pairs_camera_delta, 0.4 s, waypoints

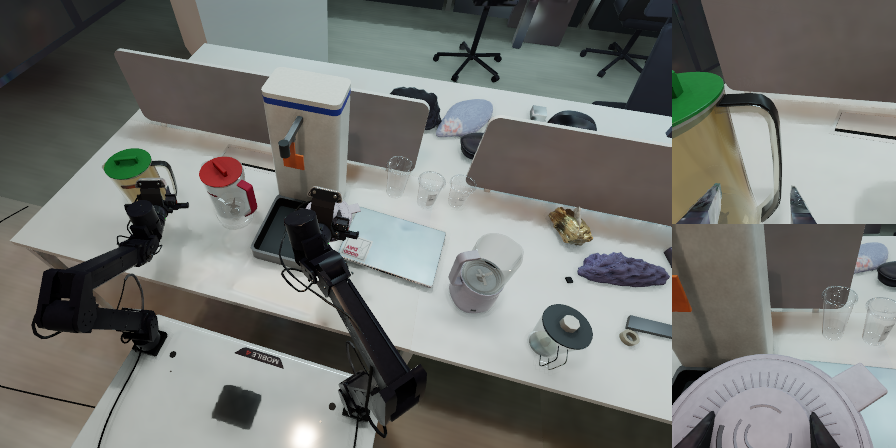R -19 -30 889, 19 -53 83, 97 22 -9, 50. L -531 -106 1112, -17 -73 67, 98 -4 21, 36. Camera 1056, 1 -60 -80

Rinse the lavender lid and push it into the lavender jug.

R: position x=+46 y=+27 z=-2 rotation rx=-4.0 ry=+2.1 rz=+2.3 grip=-43 | L: position x=+0 y=+0 z=+0 rotation rx=-0.1 ry=+0.1 rz=+0.1 grip=-1
